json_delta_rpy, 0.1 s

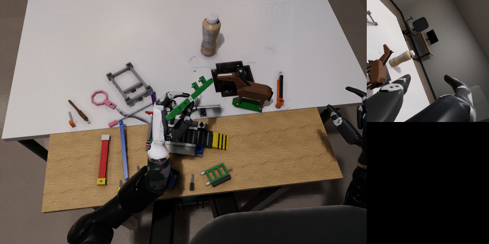R 425 -322 318, 85 53 -2, 25 -37 89, 50, tips -1 82 174, -2 148 179, -14 100 120, -32 100 120, -50 102 118. L 441 24 334, 29 -83 47, 68 52 51, 11, tips -1 105 161, -4 137 172, 7 102 116, 26 106 115, 44 111 111. Camera 117 64 872, 44 -3 -90, -8 -100 0

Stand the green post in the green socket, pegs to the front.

{"right": {"position": {"x": 0.1, "y": 13.5, "z": 2.9}, "rotation": {"roll": 0.3, "pitch": 0.0, "yaw": 0.3}}, "left": {"grip": 0.00}}
